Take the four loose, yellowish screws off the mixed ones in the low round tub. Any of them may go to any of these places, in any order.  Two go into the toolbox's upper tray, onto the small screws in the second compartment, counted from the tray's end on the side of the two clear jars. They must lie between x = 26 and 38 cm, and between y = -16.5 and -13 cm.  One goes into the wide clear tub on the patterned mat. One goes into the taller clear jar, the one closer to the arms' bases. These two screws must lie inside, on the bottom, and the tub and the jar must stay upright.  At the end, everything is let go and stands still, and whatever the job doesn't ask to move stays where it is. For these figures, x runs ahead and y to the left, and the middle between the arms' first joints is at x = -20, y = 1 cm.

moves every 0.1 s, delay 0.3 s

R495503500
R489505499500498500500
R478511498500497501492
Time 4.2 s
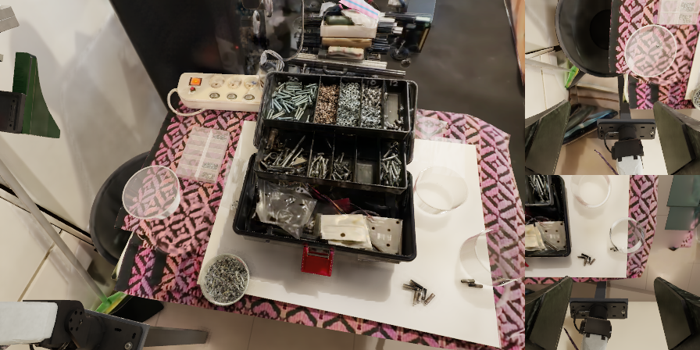C562 R573585283510585551599498484087 L398587315510588547598501478087

R468511498502496500492
R463510496504497500489
R463508497505498499493
R465509498505499500490
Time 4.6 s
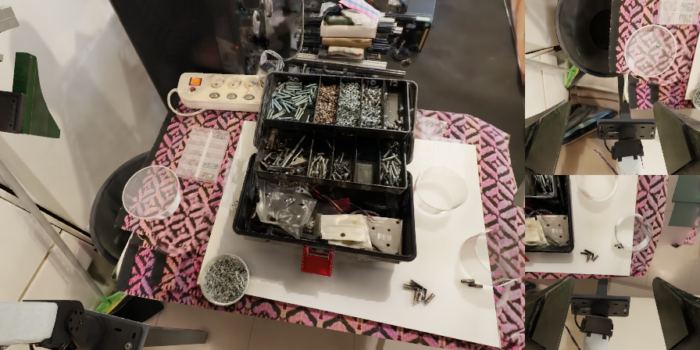C562 R567591282505588547599500490080 L398587315510588547598501478087

R466511500505499500493
R466512500505500500490
R466512500505500500493
R466510501505501501490
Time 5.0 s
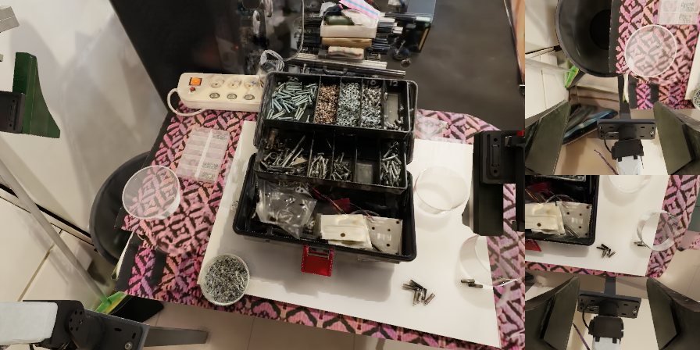C562 R553597281500588547600501498068 L398587315510588547598501478087

R467511501505501501494
R466511501505501501491
R466512501505501501493
R466511501505501502490
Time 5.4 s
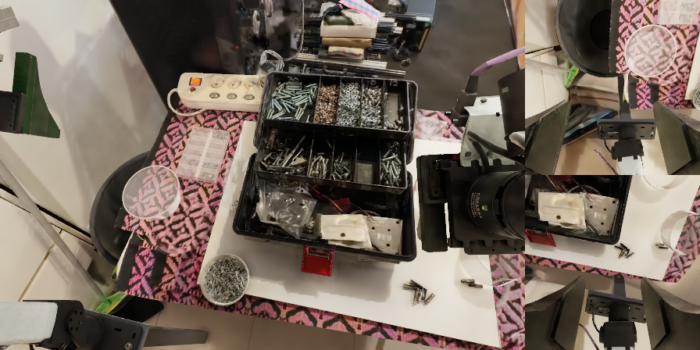C562 R540603280497589546600501505056 L398587315510588547598501478087

R466511502505501502493
R465511502505501502490
R464512503505500502493
R464515504504500502490
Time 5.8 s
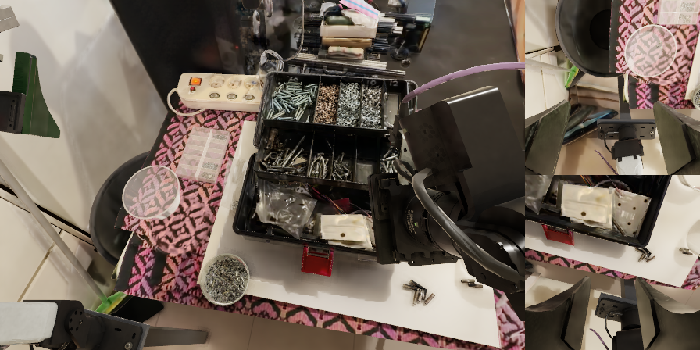C562 R528610278493589545599502511045 L398587315510588547598501478087

R464517504503501502494
R464519505502501502491
R463519505502500502493
R462518505502500502484
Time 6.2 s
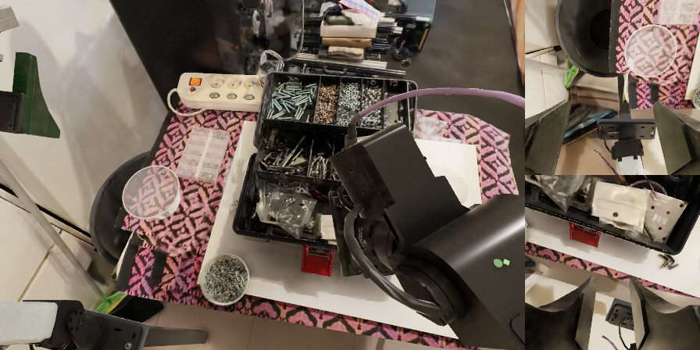C562 R515615277489588546598503518033 L398587315510588547598501478087

R461518504502499502488
R461518504502499502493
R461519504502499501500
R461519504502499501500
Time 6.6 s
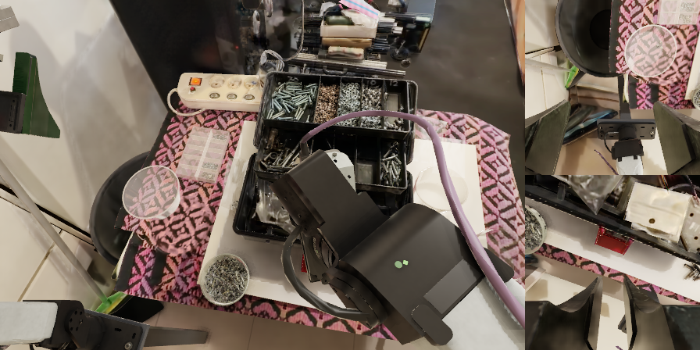C562 R503621276486589544597504523016 L398587315510588547598501478087

R460518504502499502500
R459516504503499502500
R458514505503499503500
R456512506503499503500
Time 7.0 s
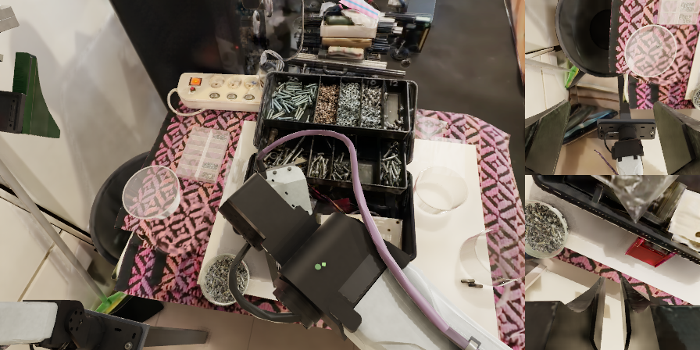C562 R490629275483589541596505529016 L398587315510588547598501478087

R454508508503499504500
R465500509504500505500
R468500508504500504500
R471501507504500504500
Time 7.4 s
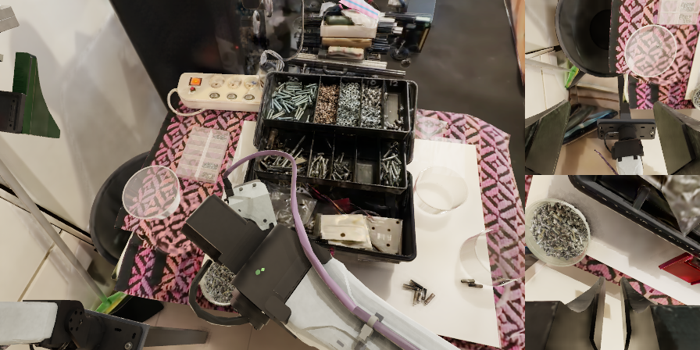C562 R479636274482590539594505534016 L398587315510588547598501478087

R469503506503499503500
R476502506503500502500
R483503506502501501500
R487503507
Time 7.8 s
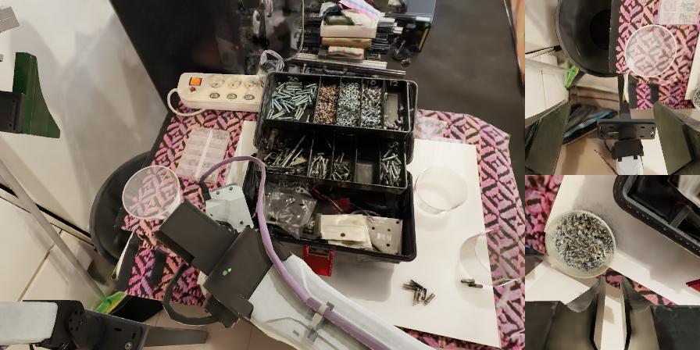C562 R471639274479590539593506537016 L398587315510588547598501478087

R489505506501502500500
R489505505
R490504504501502499500
R489503504
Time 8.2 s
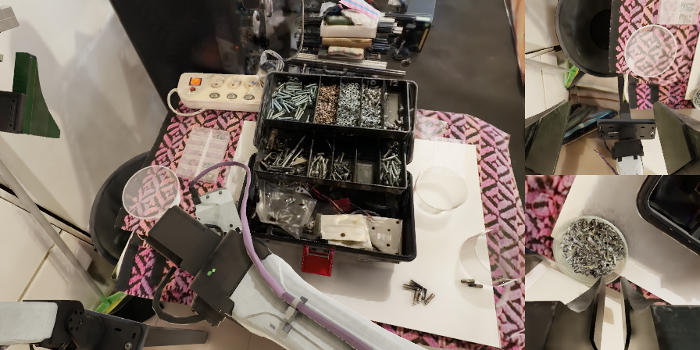C562 R469642275479590538593506537016 L398587315510588547598501478087

R489503504501501500500
R491503505
R492500505
R492498505
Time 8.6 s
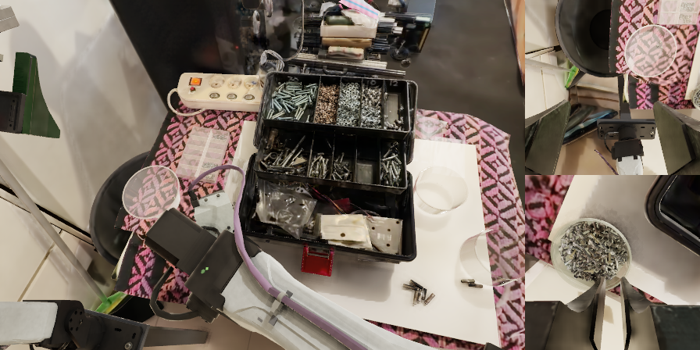C562 R468645274481591536593504538016 L398587315510588547598501478087

R492496505
R493497505
R493497504
R493497504
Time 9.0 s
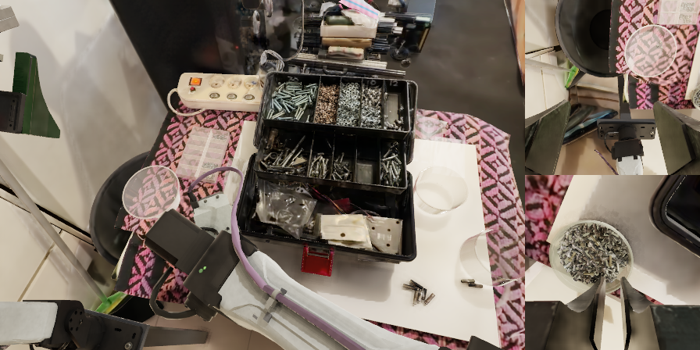C562 R467646274481591536593504538016 L398587315510588547598501478087

R494497504
R496498503
R499499502
hold
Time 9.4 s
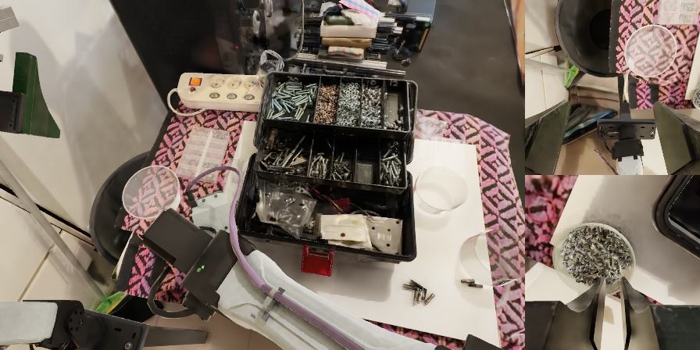C562 R466646275481591537593505537016 L398587315510588547598501478087

hold
hold
hold
R499503500499500499500
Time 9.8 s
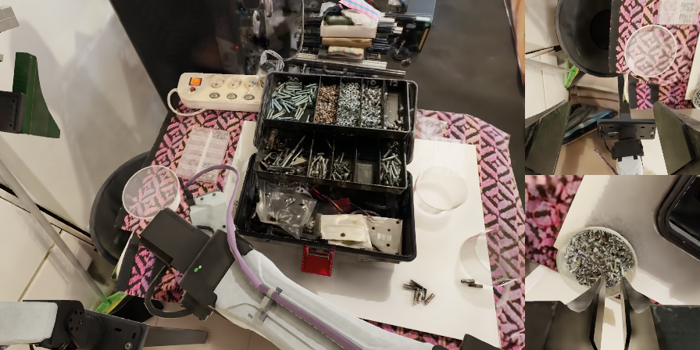C562 R466645275481591538593504536016 L398587315510588547598501478087

R498506500
R498508500499500498500
R499509499
R499506499
R500502500
hold
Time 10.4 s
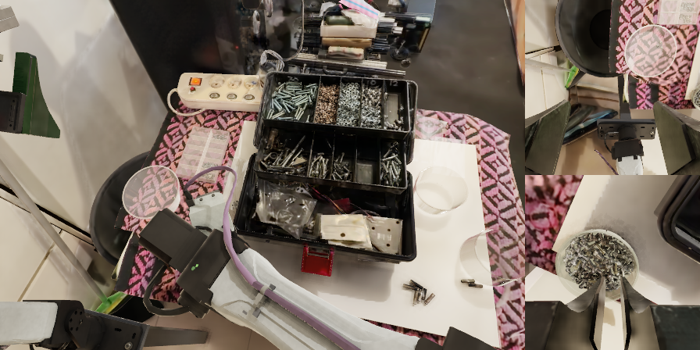C562 R465648275482591537593503536016 L398587315510588547598501478087

hold
hold
R502505499499500498500
R503509498498500497500
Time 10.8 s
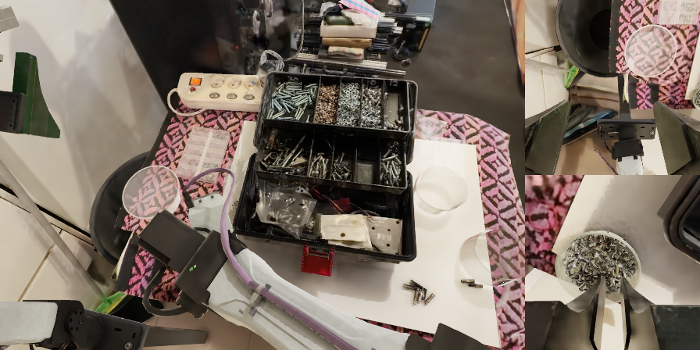C562 R465648276482591537593503536016 L398587315510588547598501478087

R503511498498500497500
R503511498498500497500
R503509498498500497500
R503509498498500497500
R503509498498500497500
R503508498498500497500
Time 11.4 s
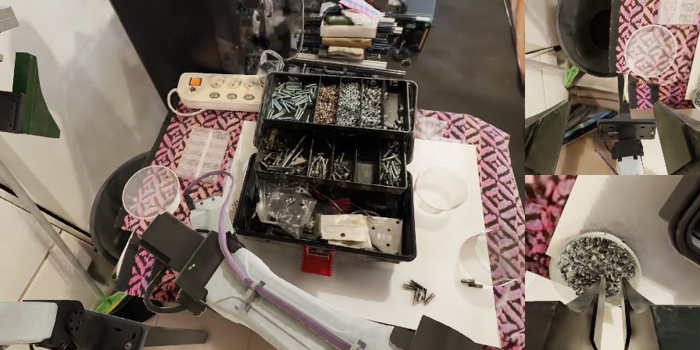C562 R465651275485592536593501536016 L398587315510588547598501478087

R503505498
R503503498
R503503498
R503503498
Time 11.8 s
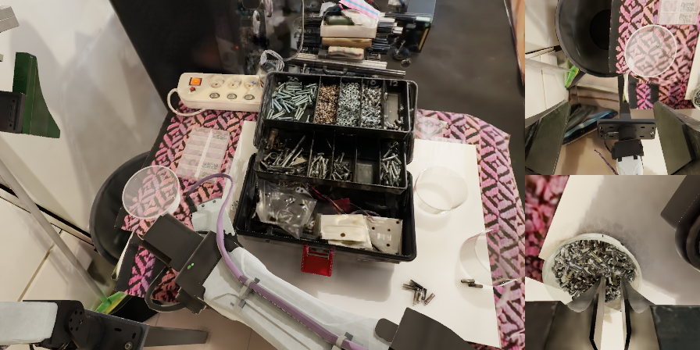C562 R465653275487593535593500536016 L398587315510588547598501478087

R503503498
R503503498
R503503498
R503502498
R503502498
R503502498
R503502498
R503502498
R502502498
R502502499
R501502499
R501502499
R501502499
R501502499
R501502499
R501502499
R501502499500500500495
R501502499500500500495
R501502499499499500495
R501502498499499500495
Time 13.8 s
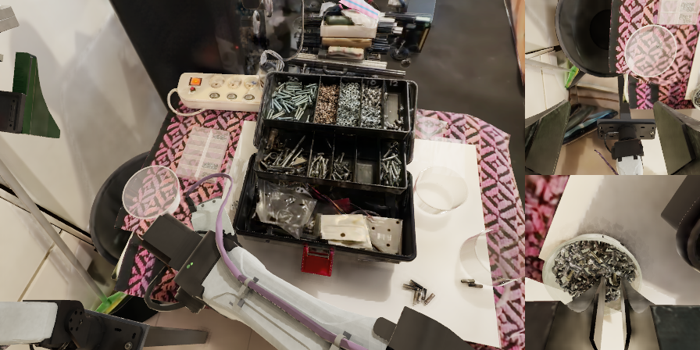C562 R465653275487593535593500536014 L398587315510588547598501478087

R501502498499499500495
R500502498499499500495
R500502497499499500496
R499502497
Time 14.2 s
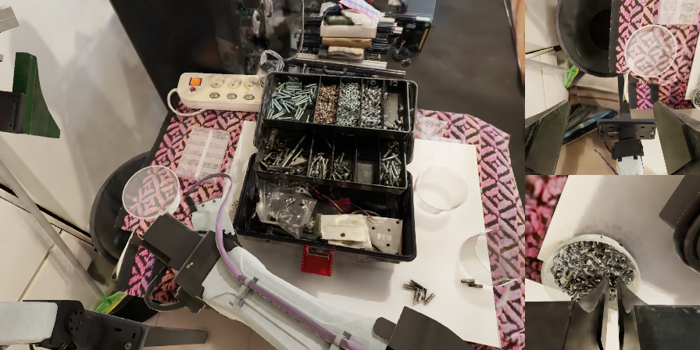C562 R466653275488593535593499536004 L398587315510588547598501478087

R499502497
R499502497
R499502497499499501507
R500502497
R500502497
R500502497
R501502497
R501502498
R501502498
R501502498
R500495498500499502500
R500489498501500503500
R499474499503500507500
R498460500505500511500
R496446501507500514500
R493432506511500517500
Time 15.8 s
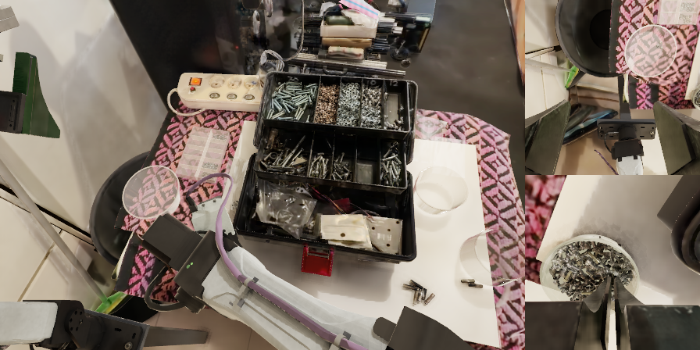C562 R466653275488593535593499536004 L398587315510588547598501478087

R492426505512501518500
R494427502512501517500
R498434491511503513500
R501440482510506509500
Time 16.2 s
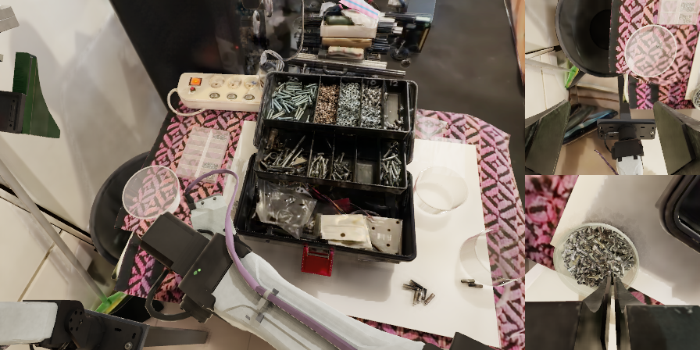C562 R465643274478590539593507537004 L398587315510588547598501478087

R514447495510510506500
R527452513510513504500
R536456533511515504500 L504503497500502500500
R540459543511515503500 L508506494500503499500
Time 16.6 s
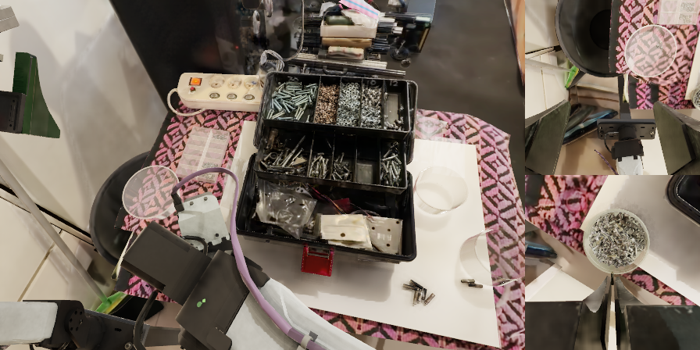C562 R463632267472586542591511539004 L398587315510588547598501478087

R540462544511513503500 L517513487500507498492
R539464542511510502500 L526514481501510497492
R538463540511508501500 L532513476503512496489
R539463540511508501500 L533512477504513495493
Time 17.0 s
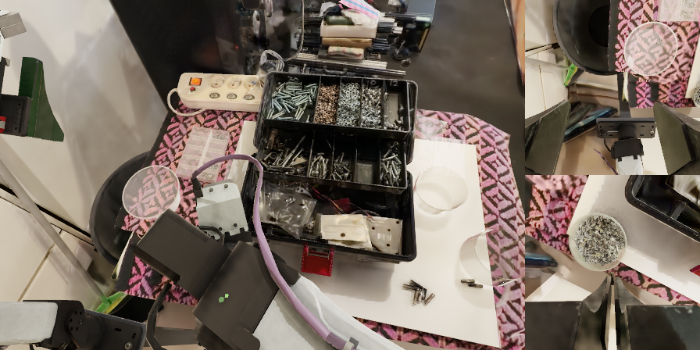C562 R473628276478585548596509527004 L399591314511590543597500476085

R539462540511508501500 L534513479503512495490
R538460540512507502500 L534515481503512494493
R536457540513507502500 L535516481502512494490
R534455540513506502500 L534516480502511494493
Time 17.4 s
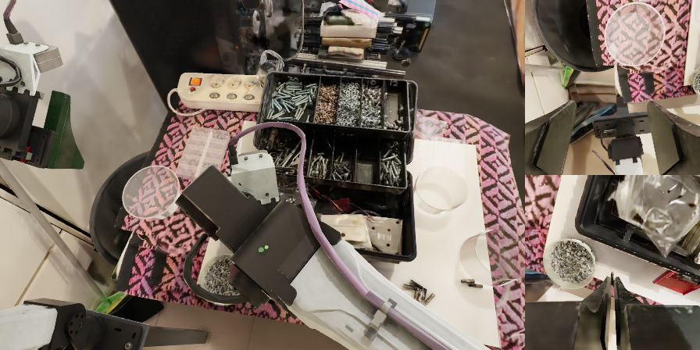C562 R484627286485585551598506518004 L408598306517590540593499463072

R533454541513506503500 L534515480502511493490
R534456541513506502500 L534515480501511493493
R534460539512506501500 L534515480501511493490
R533462539511506501500 L535515479501511493493
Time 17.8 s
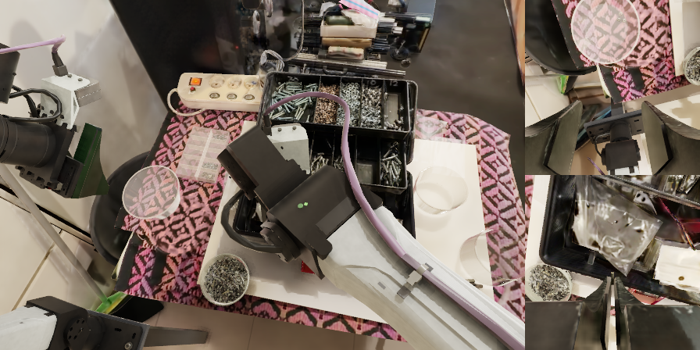C562 R495624297491583555599504511004 L417606299525590535586496450060

R532464540510506500500 L535516479500510493490
R533468540510506499500 L534516479500510493493
R533471539509506499500 L534516480500510493490
R534471538509506499500 L534516479499510493493
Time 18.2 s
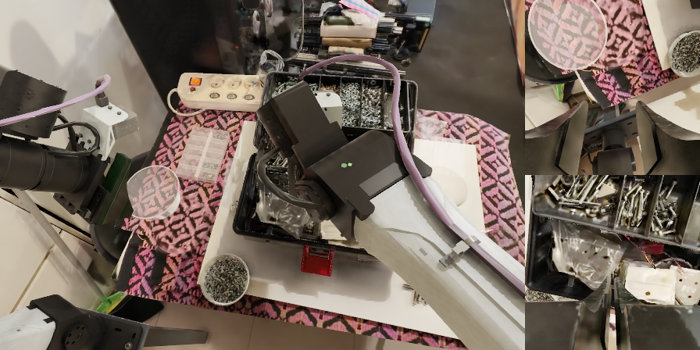C562 R505618307496580560600503503004 L427613292531590530578493438048

R534469540509506499500 L535515479499510493490
R535468540509506499500 L535515479499510492493
R535468539509506498500 L535516479499510493490
R536469537509506498500 L535517478498510493493
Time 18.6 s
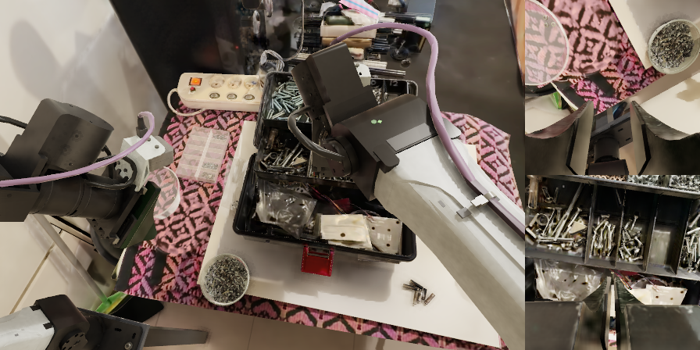C562 R515617318502579562600501496004 L436621285536590523569490429036

R535471537508506498500 L536517478498510493486
R536472537508506498500 L537519479497510494489
R533476539508506498500 L537520479496510495493
R532481539507505498500 L538519478496511495500
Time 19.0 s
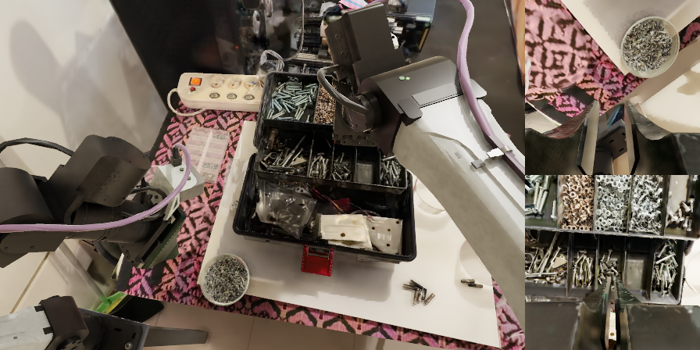C562 R525614329508577564599499489004 L445627278542589517559487420022

R526486538506503499500 L537516479496510495500
R522488535506501500500 L533513481496509495500
R518487529506501500500 L529510484496507496500
R513482520506500500500 L520507489497504497500
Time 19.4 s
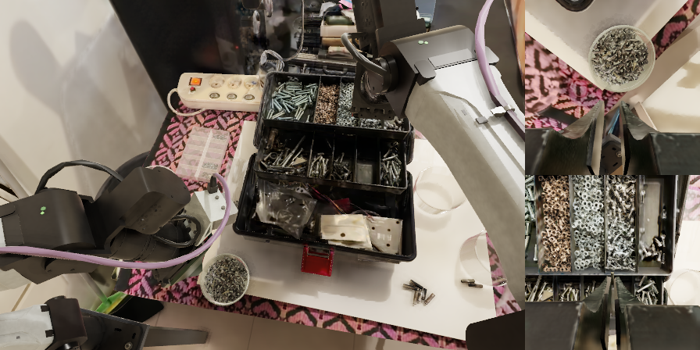C562 R533615340512576564599498483004 L454634271544589509548485414016

R511479519507500500500 L513508491496503499500
R511478518507500500500 L508509493496502500500
R513480518507501500500 L506511493495502502500
R514482516506501500500 L505511492495502502500
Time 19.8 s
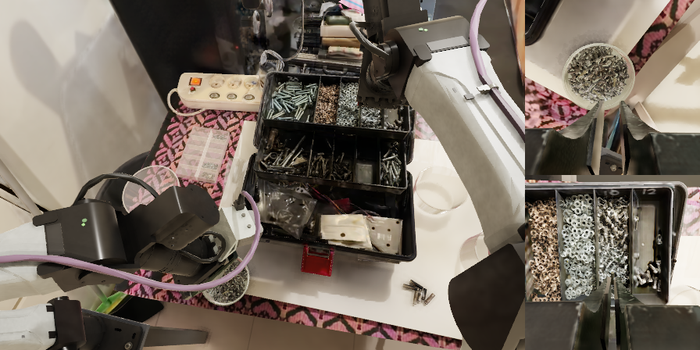C562 R535619346512577563599499483004 L460638268546589505543483411016

R513482515506501500500 L505510492496502502500
R512480515506501500500 L505509492496502502500
R512479515506501500500 L504509492496502502500
R512480515506501500500 L504509492496501502500
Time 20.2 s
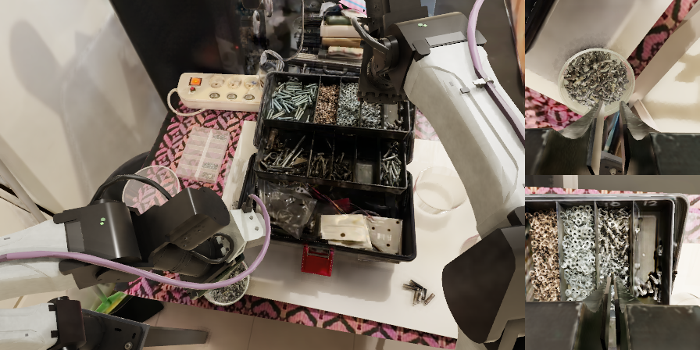C562 R536620350511577563599499483004 L461641268543590503543482411016

R512480511506501500500 L504506493496501501500
R512479508506501500500 L503503493497501500500
R511478507506501499500 L502501494497501500500
R511477507506501499500 L502501494497501500500
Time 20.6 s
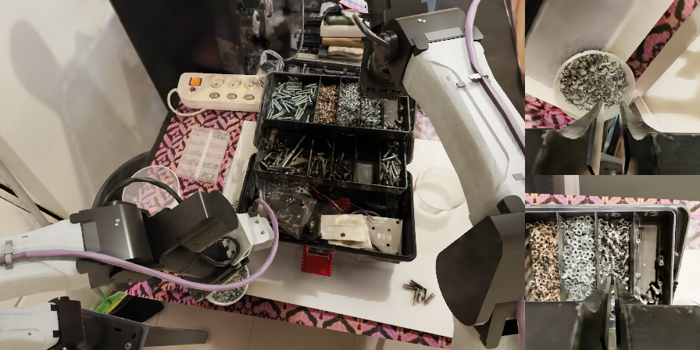C562 R537621352511577563599500483004 L462643267541591501542482411016

R510477507506501499500 L502501494497501500500
R510477507507501499500 L502501494497501500500
R509480506506501499500 L502500495
R507485504504501499500 L502500496
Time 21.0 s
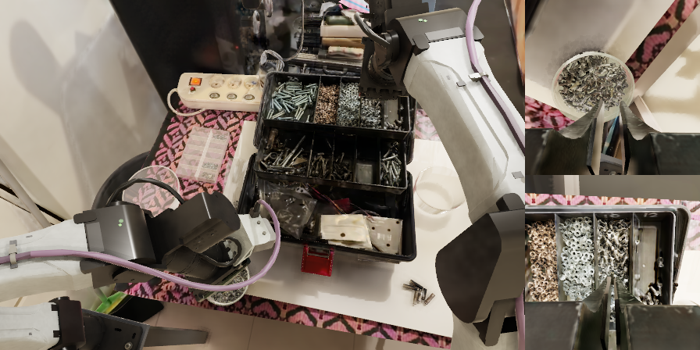C562 R537621353511577563599500483004 L462644267541591501542482411016

R503486503504500500500 L501499498
R501488502504500500500
R501494500
R500495500
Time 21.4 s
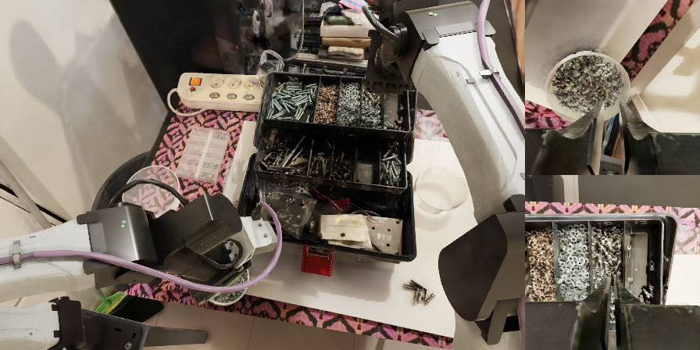C562 R539617354511574566598500483004 L462644266541591498542480411016

R500495499
R500495500
R500495500
R500494500
R500495500
R500496500
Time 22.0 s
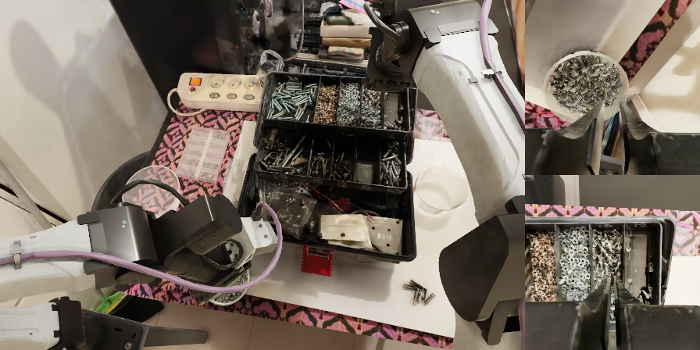C562 R539617354511574566599500483004 L462644266541591498542479411016

hold
hold
hold
hold
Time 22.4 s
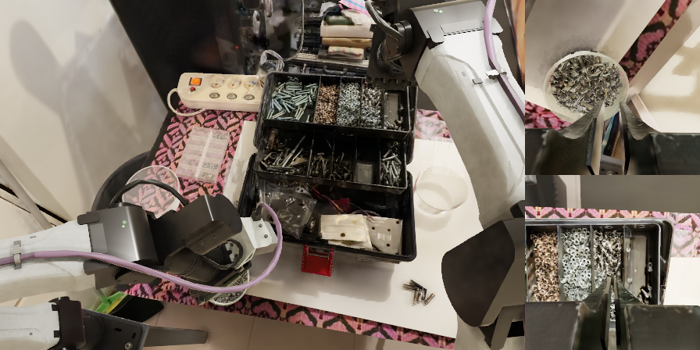C562 R539616354511573568599501483004 L462644266541591498542479411016

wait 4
R499509501498500500500
R498516502496500499500
R498517502496500499500
R497522503495500499500
R497526503494500499500
R497528503494500499500
R497530504494500499500 L501503500
R498533504493500499500 L501506501500500501500
R497535504493500499500 L502508501
R497535504493500499500 L503510501499500502500
R497533504493499499500 L504510502
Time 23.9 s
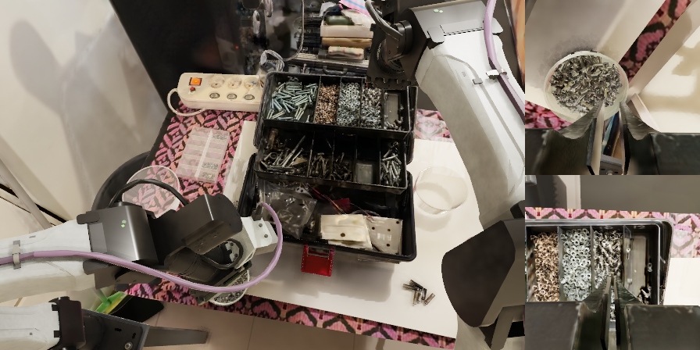C562 R539616354511573567599501483004 L462644266541591498542479411016

R497532504493499499500 L505508502
R497530504494499499500 L505504502
R497528504494500499500 L506502502
R497525503495500499500 L505502502
